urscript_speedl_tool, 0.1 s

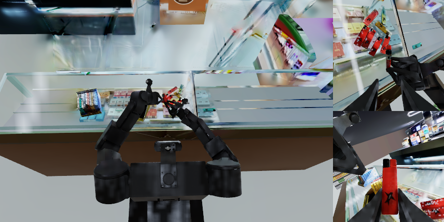R 17 1062 660, -80 -17 58, 48 40 78, 22. L -31 1005 644, 59 73 35, 80 -54 -26, 33. Camera 1181, 1 87 49, 100 -1 0

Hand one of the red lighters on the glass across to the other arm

speedl(in_tool([-0.003, -0.003, 0.000, 0.00, 0.00, 0.00]), a=5) # right
rq_move(225) # right
speedl(in_tool([0.030, 0.007, 0.020, 0.02, 0.04, -0.04]), a=5) # left
rq_move(169) # left
